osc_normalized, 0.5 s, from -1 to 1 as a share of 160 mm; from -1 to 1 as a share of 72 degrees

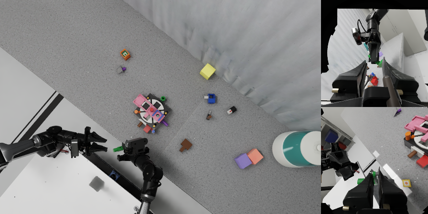R 231 -19 155, 9 76 -64, 71 -50 -50, 8. L 172 55 167, 43 -89 14, -66 -42 -62, 34. Camera 274 -165 1503, 13 9 -99, 61 -79 1

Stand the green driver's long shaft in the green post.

[-0.001, 0.000, 0.001, 0.005, 0.000, 0.004, 1.00, 0.003, 0.002, -0.007, -0.004, 0.000, -0.002, 0.32]
